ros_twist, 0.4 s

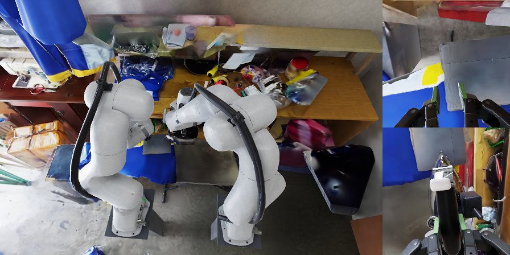R 427 41 61, -1 9 -100, 99 10 0, 32. L 395 302 -64, 0 0 -100, 14 -99 0, 35. Camera -190 -46 1113, 52 3 -86, 7 -100 0

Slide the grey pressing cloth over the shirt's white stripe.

right_twist: {linear: {x: 0.000, y: 0.000, z: 0.000}, angular: {x: 0.00, y: 0.00, z: 0.00}}
right_gripper: {position: 0.000}
left_twist: {linear: {x: -0.004, y: -0.001, z: -0.054}, angular: {x: -0.03, y: 0.00, z: 0.02}}
left_gripper: {position: 0.035}
